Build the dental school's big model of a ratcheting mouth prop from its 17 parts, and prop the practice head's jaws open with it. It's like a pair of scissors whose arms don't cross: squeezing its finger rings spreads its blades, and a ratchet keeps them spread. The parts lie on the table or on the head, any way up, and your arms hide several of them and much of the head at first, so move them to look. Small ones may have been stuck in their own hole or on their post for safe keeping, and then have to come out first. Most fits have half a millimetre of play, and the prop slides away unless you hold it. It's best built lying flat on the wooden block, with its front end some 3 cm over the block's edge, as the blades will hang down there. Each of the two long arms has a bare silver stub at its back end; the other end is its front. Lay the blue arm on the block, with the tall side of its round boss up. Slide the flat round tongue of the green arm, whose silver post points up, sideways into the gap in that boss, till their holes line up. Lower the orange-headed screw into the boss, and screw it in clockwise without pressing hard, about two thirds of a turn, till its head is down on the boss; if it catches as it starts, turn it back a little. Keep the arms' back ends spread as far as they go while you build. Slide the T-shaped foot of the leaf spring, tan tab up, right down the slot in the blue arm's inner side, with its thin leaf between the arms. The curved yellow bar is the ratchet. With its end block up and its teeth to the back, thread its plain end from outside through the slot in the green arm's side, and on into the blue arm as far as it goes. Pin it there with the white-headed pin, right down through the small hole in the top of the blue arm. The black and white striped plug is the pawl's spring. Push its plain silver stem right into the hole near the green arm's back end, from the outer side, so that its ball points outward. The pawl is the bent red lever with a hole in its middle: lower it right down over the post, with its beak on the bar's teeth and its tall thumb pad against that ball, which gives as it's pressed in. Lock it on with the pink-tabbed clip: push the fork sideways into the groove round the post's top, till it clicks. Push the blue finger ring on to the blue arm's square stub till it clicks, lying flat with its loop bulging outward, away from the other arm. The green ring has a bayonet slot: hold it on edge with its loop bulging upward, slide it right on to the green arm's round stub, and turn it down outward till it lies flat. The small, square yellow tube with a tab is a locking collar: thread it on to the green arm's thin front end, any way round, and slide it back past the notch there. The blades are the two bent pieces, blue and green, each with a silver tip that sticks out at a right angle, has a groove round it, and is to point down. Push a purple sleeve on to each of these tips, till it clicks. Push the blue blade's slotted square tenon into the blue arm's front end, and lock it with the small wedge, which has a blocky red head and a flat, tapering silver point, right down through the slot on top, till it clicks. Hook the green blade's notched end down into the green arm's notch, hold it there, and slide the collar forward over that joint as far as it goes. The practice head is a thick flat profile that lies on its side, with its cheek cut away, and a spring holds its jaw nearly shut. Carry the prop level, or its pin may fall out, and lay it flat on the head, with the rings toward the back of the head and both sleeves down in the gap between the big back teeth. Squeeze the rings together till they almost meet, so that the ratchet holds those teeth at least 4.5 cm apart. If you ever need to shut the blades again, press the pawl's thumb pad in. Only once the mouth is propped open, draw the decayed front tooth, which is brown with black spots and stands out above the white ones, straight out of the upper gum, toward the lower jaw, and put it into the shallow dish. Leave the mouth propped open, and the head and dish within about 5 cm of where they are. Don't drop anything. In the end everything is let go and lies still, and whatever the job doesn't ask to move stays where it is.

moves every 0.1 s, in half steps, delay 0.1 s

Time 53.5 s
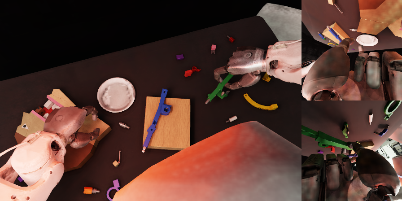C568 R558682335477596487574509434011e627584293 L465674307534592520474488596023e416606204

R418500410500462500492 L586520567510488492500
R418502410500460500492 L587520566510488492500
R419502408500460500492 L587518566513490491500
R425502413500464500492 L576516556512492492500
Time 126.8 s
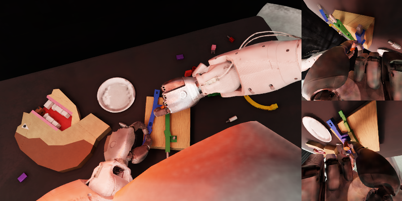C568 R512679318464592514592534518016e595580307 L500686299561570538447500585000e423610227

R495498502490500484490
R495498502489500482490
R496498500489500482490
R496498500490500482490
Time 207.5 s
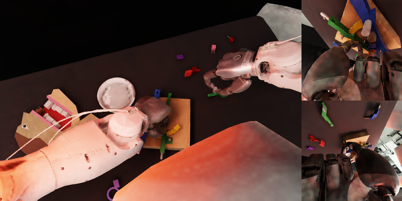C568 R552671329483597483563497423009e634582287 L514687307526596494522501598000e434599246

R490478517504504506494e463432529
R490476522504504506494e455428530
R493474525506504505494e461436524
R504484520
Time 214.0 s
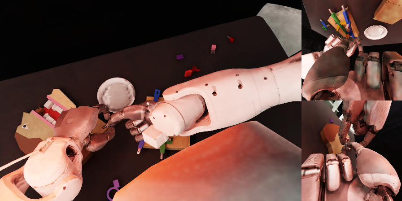C568 R474657300406521472482402487009e591597307 L474658299535591522463491593022e413588204

L505506504
L505504504
L504504502
L502502501502500501476
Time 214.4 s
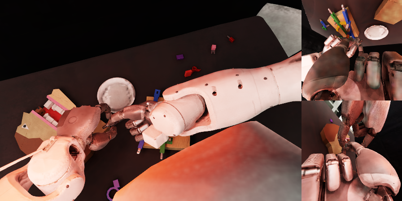C568 R474657300406521472482402487009e591597307 L474659300535591522463491593022e413588206

L500500500502500501476
L500500500500500500493
L500500500500500500493
L500500500500500500493
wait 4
R500500500500500500517
R500500500500500500517
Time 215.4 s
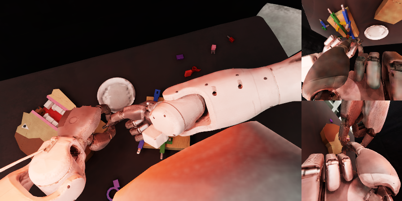C568 R474657300406521472482402487010e591597307 L474659300534591523463491593010e413588206

R500500500500500500512
hold
hold
hold
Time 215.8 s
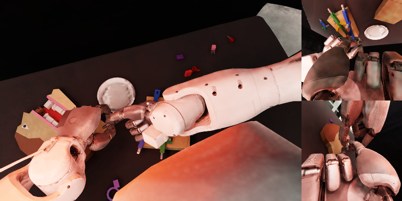C568 R474657300406521472482402487020e592597307 L474659300534591523463491593010e413588206

hold
R506498501
R512496503
R515496505
R514498504
R511498505
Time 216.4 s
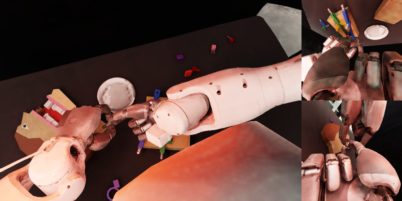C568 R477656301406521472482402487020e594596307 L474659300534591523463491593010e413588206

R509496504
R506498501
R506498501
R505498502
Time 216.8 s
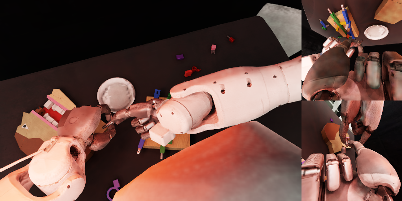C568 R478656301406521472482402487020e596596306 L474659300534591523463491593010e413588206

R507498503
R508498501
R505498502e502486501
R505498502e501486503
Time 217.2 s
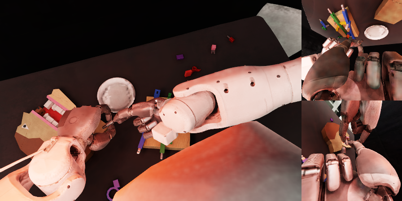C568 R480656302406521472482402488020e597595306 L474659300534591523463491593010e413588206

R505496502
R508498501
R508498501
R505498502
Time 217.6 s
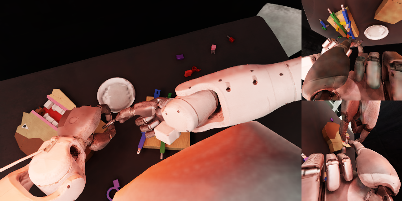C568 R481655302406521472482402487020e598593306 L474659300534591523463491593010e413588206

R505498502
R505498502
R504500502
hold
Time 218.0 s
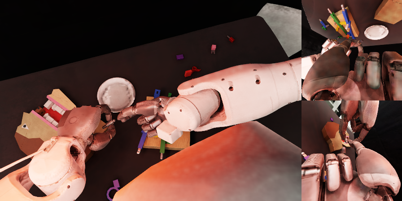C568 R482655303406521472482402487020e599592306 L474659300534591523463491593010e413588206

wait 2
R504502500506492501500
R509504500513486499500
R514508502522478499500
R519512502529470500500
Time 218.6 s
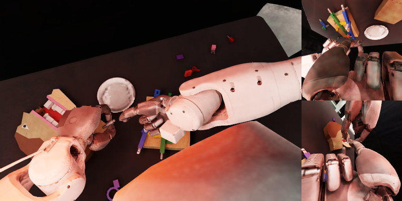C568 R484656302410524465484404476021e599590306 L474659300534591523463491593010e413588206

R523514504533466500478
R525516503536462499478
R525516503538462499500
R523514504537462501500
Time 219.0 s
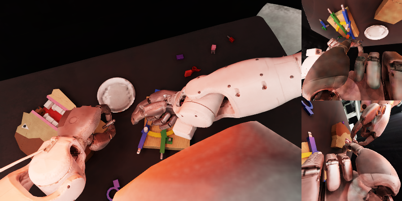C568 R489660302422536449494415448000e599585307 L474659300534591523463491593010e413588206

R523514502537460501500
R523514502538460499500
R523516502536462499500 L480500491501504503494
R523516502538462499500 L460500482500510504494
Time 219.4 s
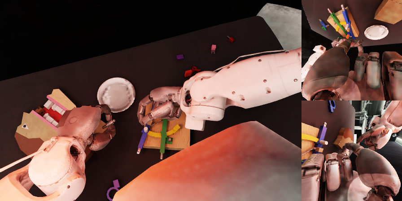C568 R495663302439552440513432427000e597580307 L473659299534591523465490593010e413588203

R525514503538460499500 L441502471500516509494
R523514502538460499500 L431504464501520512494
R523516502537462501500 L451514462504524511494
R523516502537462501500 L475520462506528511494
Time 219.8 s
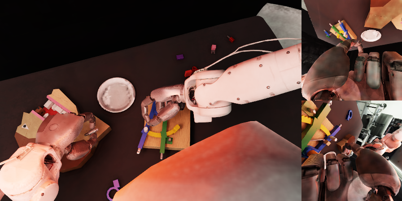C568 R500667302457569442537455419000e595575307 L461660292530593519481486597010e412588194

R523514502538460499500 L515528467505528509494
R523514502538460499500 L545532474506526507494
R523514502538462499500 L580538479506526505494
R523514502536462499500 L601542485507526503494
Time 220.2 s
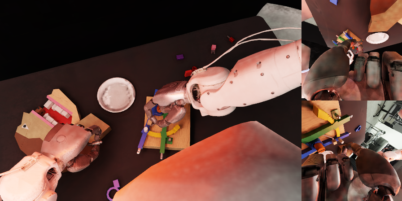C568 R506671302473585454560478424000e592571307 L470667287528594518502481598010e413590196

R523514502535460500500 L615542489505524502494
R522516501537460501500 L618540492505520502494
R520520500531468499500 L621540495506518501494
R515524500525474498500 L621538495504516500494
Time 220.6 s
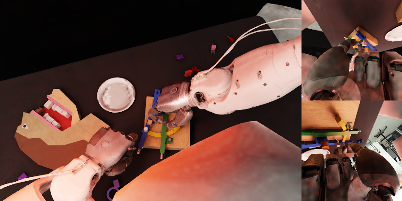C568 R511675303484595471580495440000e587568307 L494676285529594518517477596010e416594214

R508534497517482501500e485518504 L615534497504514500494
R500542496511488500500e484532506 L612532500505512498494
R498540495504496500500 L592526500503510497494e540556551
R497532497 L572522500503508499494e532552530
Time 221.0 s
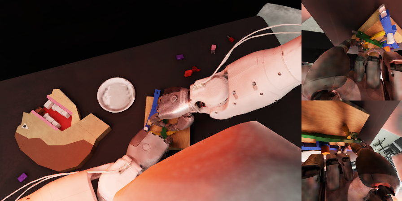C568 R512683302487597479585500448000e584571308 L517682285531593518525473593010e423603231

R501522498 L539532500
R504512500 L518538499
R504504502 L505522498
L503504497e499510493
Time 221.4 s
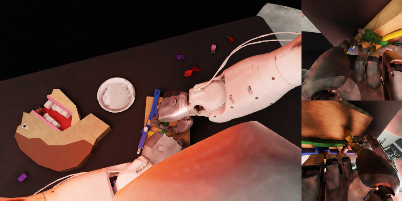C568 R512686302486597479585501448000e583574308 L522689285531593518527473593009e427610234

L500500500e497508492
hold
hold
hold
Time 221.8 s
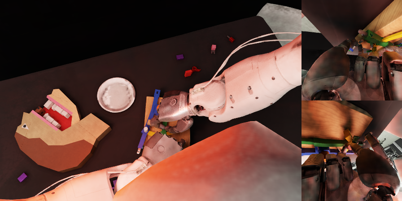C568 R512686302486597479585501448000e583574308 L522689285531593518527473593009e427611233

hold
L497502501500502500494
L495504502
L494502504
L495502502e495512482
L495504502e494516480
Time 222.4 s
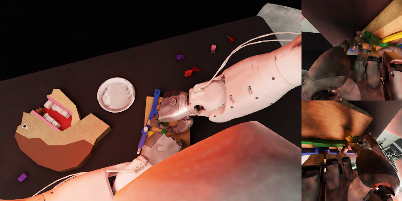C568 R512686302486597479585501448000e583574308 L521689286531593518528473592009e427611233

L496504500
hold
hold
hold
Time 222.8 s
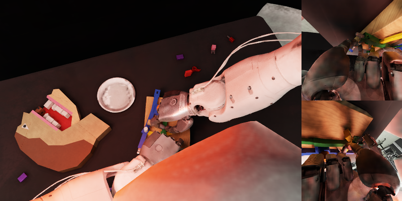C568 R512686302486597479585501448000e583574308 L521689286531593518527473592009e426612231

L496500498499506502494
L495498498499510502494
L491500500501506503494
L491500500
L496500500
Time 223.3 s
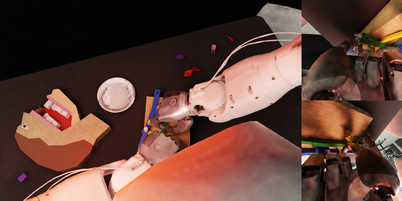C568 R512686302486597479585501448000e583574308 L519689286531594517532473591009e426612230

L496500500e496510485
L493500501e495510482
L494502499
L496502500
